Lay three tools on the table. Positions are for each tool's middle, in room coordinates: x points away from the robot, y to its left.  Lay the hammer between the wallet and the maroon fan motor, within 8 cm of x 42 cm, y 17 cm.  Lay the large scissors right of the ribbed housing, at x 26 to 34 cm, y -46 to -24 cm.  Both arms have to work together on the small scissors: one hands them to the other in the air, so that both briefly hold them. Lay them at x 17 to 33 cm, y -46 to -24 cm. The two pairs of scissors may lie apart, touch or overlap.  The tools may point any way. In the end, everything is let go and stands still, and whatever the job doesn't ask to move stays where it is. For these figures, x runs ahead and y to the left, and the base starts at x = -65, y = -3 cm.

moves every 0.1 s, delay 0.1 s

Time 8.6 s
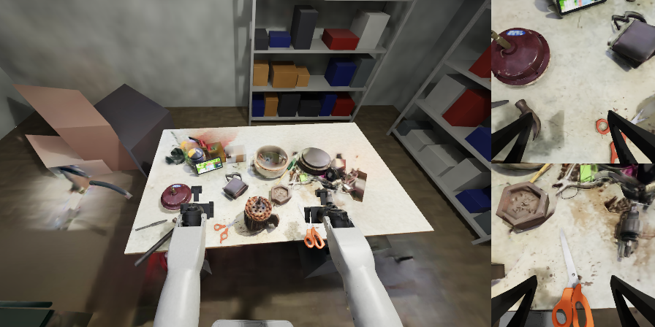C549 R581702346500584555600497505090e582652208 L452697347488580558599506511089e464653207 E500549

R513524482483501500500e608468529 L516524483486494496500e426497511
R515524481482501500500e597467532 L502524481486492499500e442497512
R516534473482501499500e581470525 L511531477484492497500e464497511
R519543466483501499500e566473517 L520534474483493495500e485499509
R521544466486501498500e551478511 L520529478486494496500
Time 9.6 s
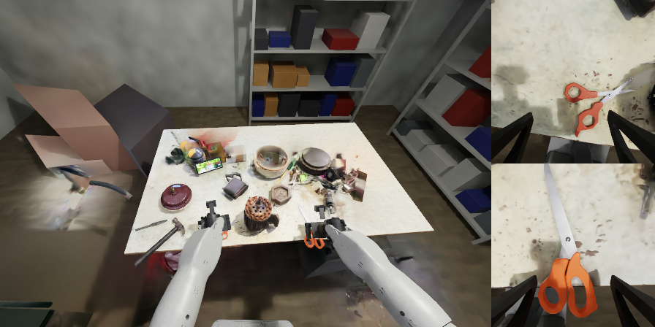C549 R584722332499594534600500504090e618640215 L467716334491593535597501524089e452653210 E500549

R505502498 L508510492e495500498
R512496507 L505508494
R505496506e512492509 L501507496
R501499502e514490510 L502506496
R504498503 L503506495
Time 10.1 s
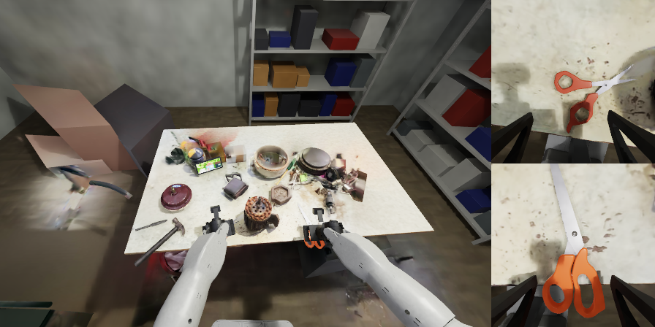C549 R583724329498594533600501505090e623638217 L471720331491594533597501524089e452653208 E500549

R507496506 L504507495
L505507495
R497503496e514490509 L503505496
R498503497e513490509 L502502498e495500500
R506497503 L501501499e495500501
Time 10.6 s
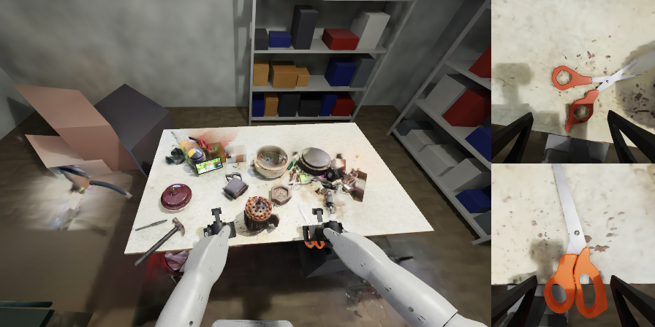C549 R582724329498594533600501505090e626635219 L473723329491594533597501524089e452653207 E500549

R506495507
R497502498 L497501500
R495505494 L497500500
R497503496
hold
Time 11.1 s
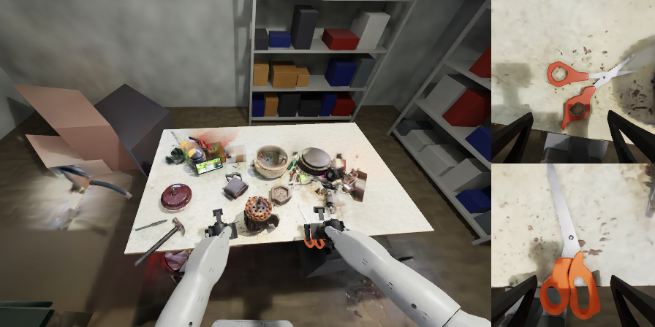C549 R584723331499594534600499505090e628634221 L474723328492594533597500523089e451653207 E500549

hold
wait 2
R500502501 L501503502
R499505502 L501505504
R499507503 L502506505
R499504504e505495510 L502502505
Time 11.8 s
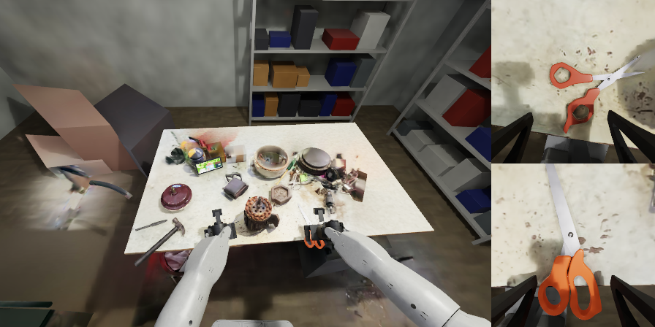C549 R585724330499594533600499504090e628634221 L473725329491594533597501524089e451653208 E500549

R497503505e505494511 L503503504
R500502506 L504506503
R505501509 L503506503
R502504505 L503505502
R500506502e502497507 L502504502
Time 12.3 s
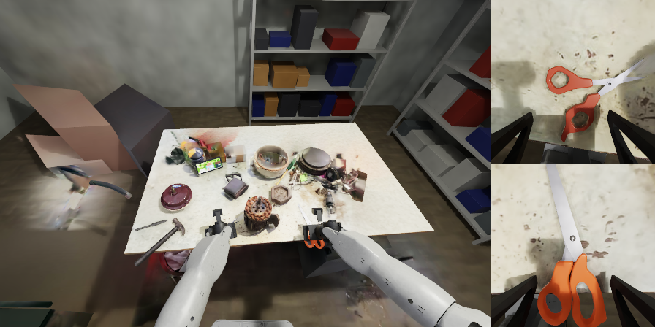C549 R584727332499594534600500504090e628633224 L473727330490594533597501524089e451652210 E500549

R499508501e503497508 L503505501
R500506503 L502505501
R504503506 L502505501
R500500500 L500500500
R500500500500500500500 L500500500
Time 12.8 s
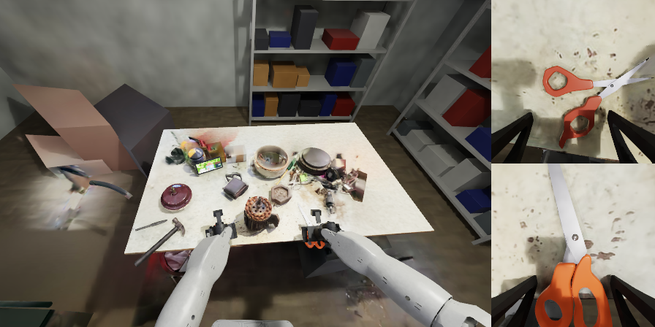C549 R583730331498594533600500504090e628632226 L473729330491594533597501524089e451652211 E500549

hold
hold
L502502500
L502504500
L501506499
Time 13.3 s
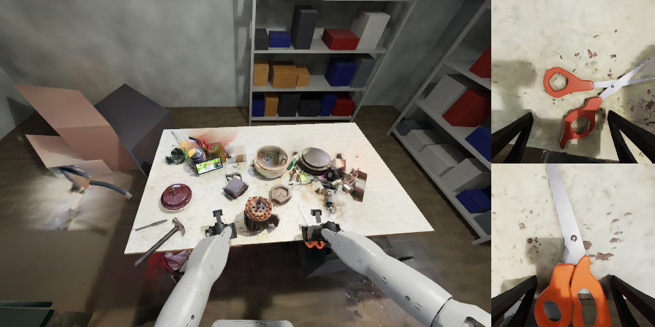C549 R584730332498594534600500504090e628632226 L473729330491594533597501524089e451652211 E500549

L501505500
L501505501
L500500500
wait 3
R500503500 L501502500
R500506500 L501504500
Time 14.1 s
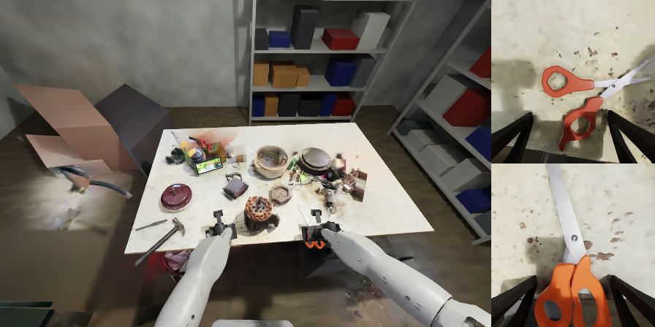C549 R583730331498594533600500505090e628632226 L473730330491594533597501524089e451652211 E500549

R501505500500500500460 L500503500500500500460
R501505500500501499460 L499503499500500500460
R503505499500501499460 L500504498499500500460
R504503499500501499460 L502503499499500499460
R504503499500501499460 L502503498499500499460
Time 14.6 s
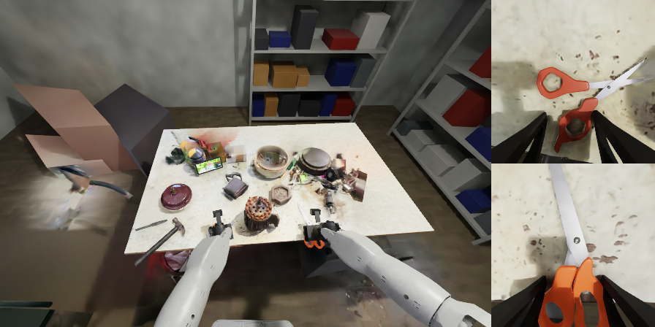C549 R583730332497594533600502505066e628632227 L473730331490594534597502524056e451652211 E500549

R504503500500501499460 L501504497499500500460
R505496501 L501496496
R506488502 L500489496
R506479504 L500479494
R505472508e516487505 L497472493
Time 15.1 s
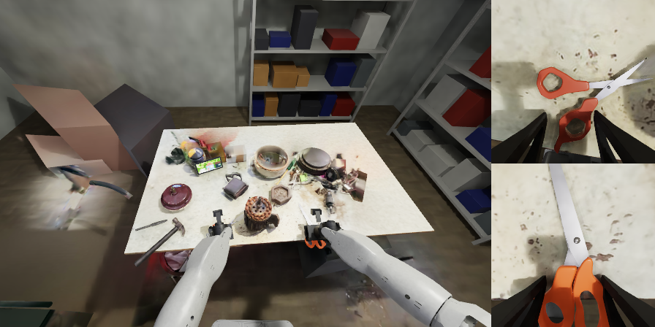C549 R584728332498595532600501504066e629632227 L472728330490594533597502524056e450652210 E500549

R504482506e512490505 L499482494
R505490507 L502495496
R503495506 L502502498
R500498503 L502501498
R499498503 L502500499
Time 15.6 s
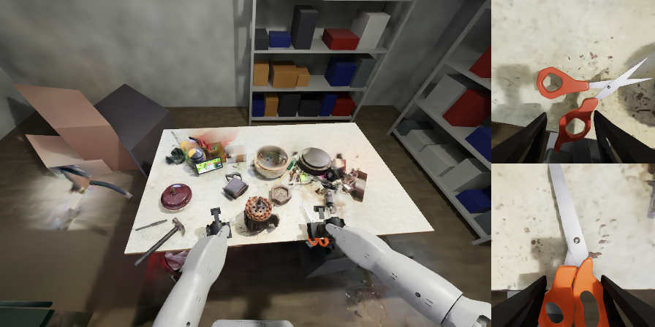C549 R585723332498595532600501504066e632629227 L471721329490594534597502524056e450652207 E500549

R500498503
R500498503
R500498502
R500499501
hold
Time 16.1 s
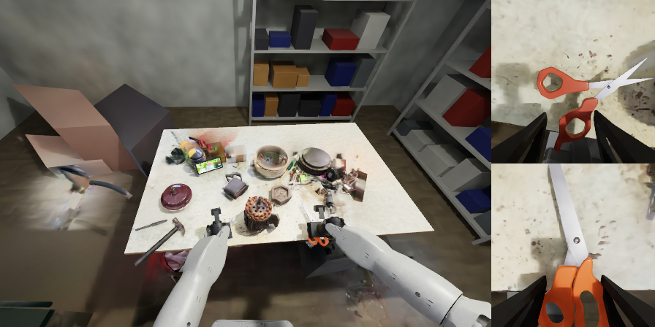C549 R585723333498595532600501504066e632629228 L472722329490594533597502524056e450652207 E500549

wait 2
R503500505 L500497500500503500490
R506502510500499500490 L499494500501505499490
R511503518 L496487501503510499490
R516504523 L492483501503514500490
R517504525500499499490e500492523 L487481501504517501490
R516504525e500491524 L486479502504517501490e433483511
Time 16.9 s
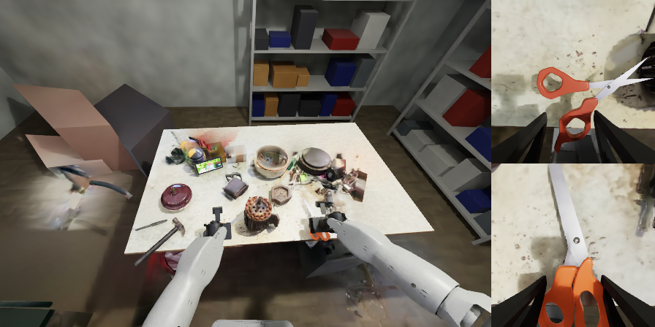C549 R590724340498594533600500505066e632628232 L473717328499593536600498508056e440651207 E500549

R517505525 L486478502504518501490e427477516
R517506525 L486474505505520501490e424472521
R513512517 L486470507506522501490e422466525
R504515510500499501490 L486469505506523501490e422460528
R499513503 L488470504506524500490e425455530
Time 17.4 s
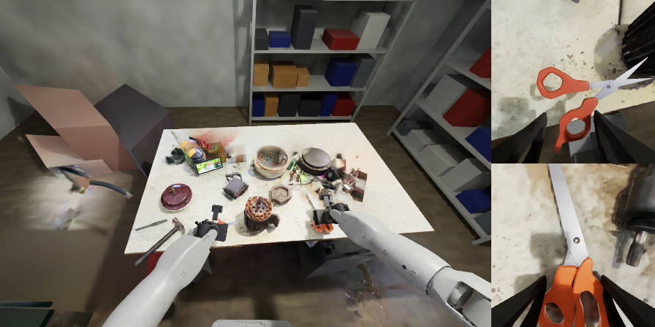C549 R597728350498594534600500506066e630626241 L471709328510591540598497482056e416643212 E500549

R499509500 L490469504506526500490e428452532
R501505500e501497506 L491468505506526500490e434450534
R500503499e503496506 L492467506507526500490e440449534
R502502498499500500514 L493467507507526501490e449451533
R503502498499501500510 L493468508507525501490e457454530
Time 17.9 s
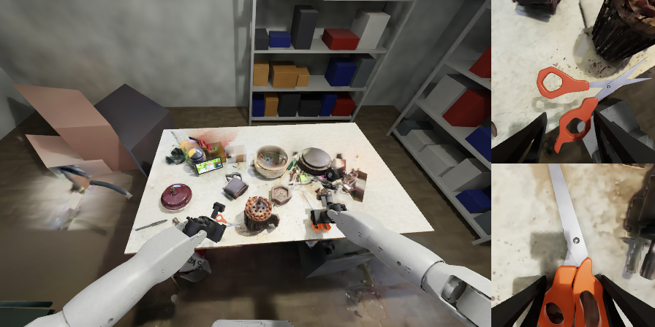C549 R595730352497594534600501508066e629626244 L473700327526589539587496451056e394628222 E500549

R499496493499500500509 L493470509507521501490e466460526
R496489488 L493473511507518501490
R487485482501497501500 L494481510505511500490
R481490473502495501500 L497488507503506500490
R480496470502494501500 L500493503501504500490
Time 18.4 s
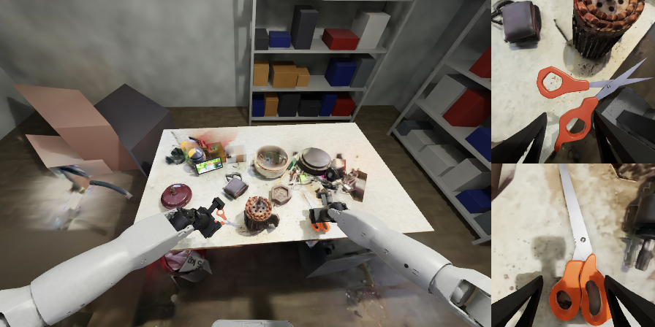C549 R592723350496593537600501509075e632624242 L471690329537585536569501427056e381613232 E500549

R478502468502493501500e513495485 L501498500
R476503470503492501500e511496486
R475501471504492501500 L499498503e496493506
R484502479503495501500 L499498502e495492507
R483504476502494501476 L498496504
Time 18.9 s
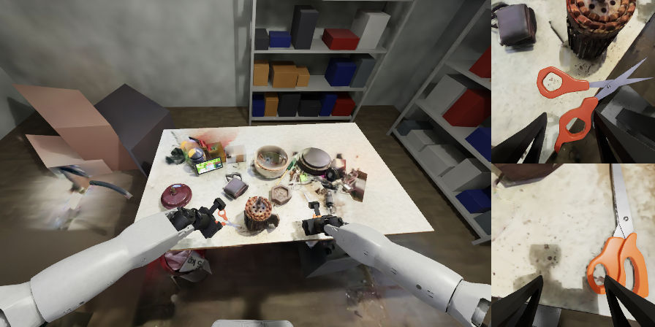C549 R579722338489590542598502522075e637623235 L473690327539586534566500425056e380611233 E500549

R479503474503493501476 L497497505
R474502470504492502488
R481504476502494502500 L501502498
R481502478502494501500
R477497480504492501500 Le496493505
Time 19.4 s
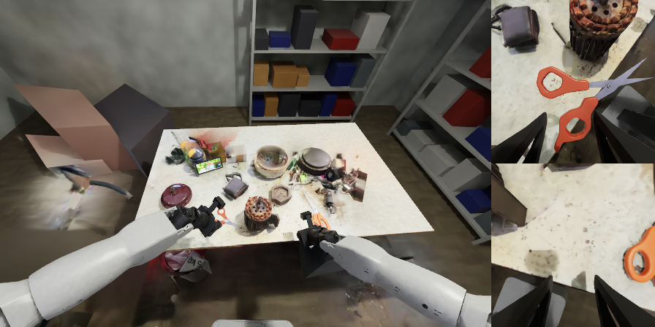C549 R568722328482587546594502533050e639623230 L472689329538585535566501425056e380610234 E500549

R471494478505491502500 Le496492506
R468491482505490503500e499503491 L498498502
R468489487505490502500e498504494 L499497503
R467486491505490502500
R477491494503493502500 L501502497
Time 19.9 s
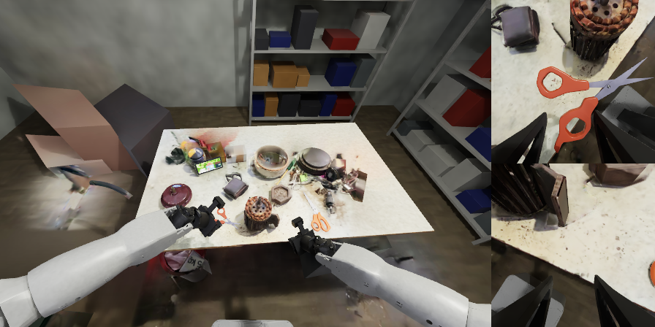C549 R556717322473581551588500548050e639623227 L472689329539585535567501425056e379608236 E500549

R476487498503493502500 L501501498
R474482501505492502500
R467479500506490503500 Le497494505
R476486499504493502500 Le497493506
R476487499504493502500 L499498502
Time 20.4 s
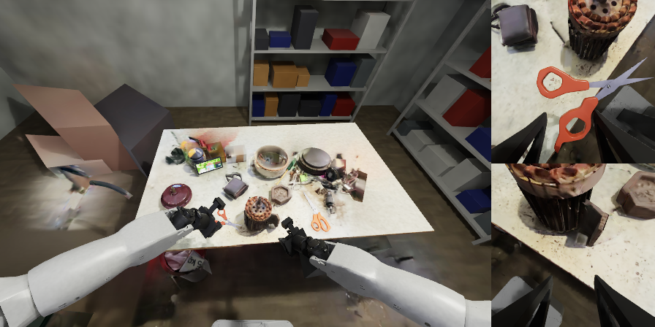C549 R543710322462576553580499559050e639623229 L472690328539586534566500425056e379608236 E500549

R472484498505491502500 L499498504
R466480498506489503500e493505504
R475485500504493502500e494505502 L500502498
R476487498504494502500
R471486496505491502500
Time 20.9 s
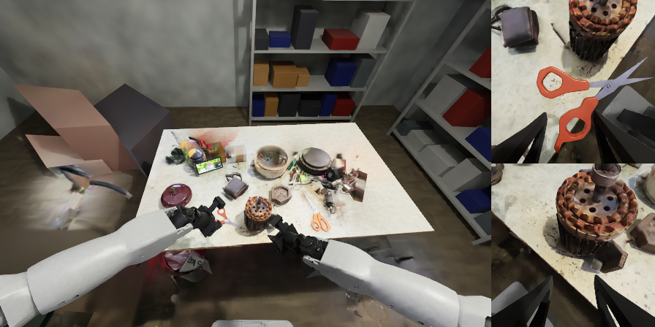C549 R530701322453570554572495570050e636624232 L472689329539585535566501425056e378607237 E500549

R466482496506489502500
R475484501504493502500 Le498495505
R475483502504493502500 Le498494505
R472483499505491502500 L499499502
R467481498506490502500 L500498503
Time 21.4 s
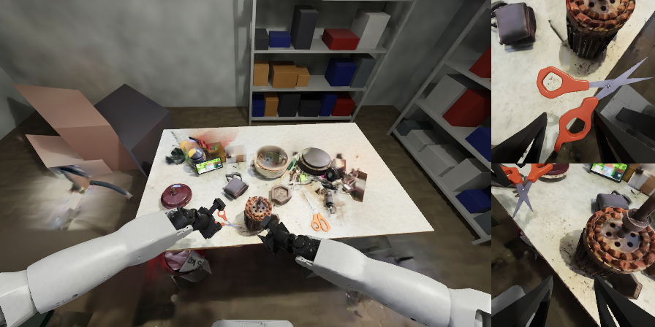C549 R518695321444564552561490579050e634625236 L472690328539586534566500425056e378606238 E500549

R475484499504493503500
R477485500504493502500e491505505 L501502498
R478487499504493501500e491505505
R479489498504494501500
R478491495503494502500
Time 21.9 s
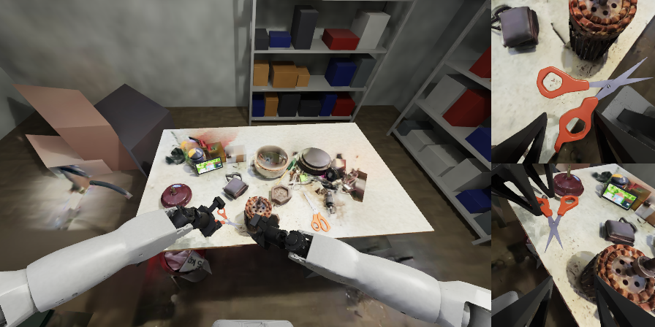C549 R506687322435558549551484585050e631626240 L472689329539585535566501425056e378605239 E500549

R483491498502495502500 Le498495504
R490494500501497501500 Le498494505
R492496500502497500500 L499498502
R492497498501497500500 L499497503
R491497497501497500500
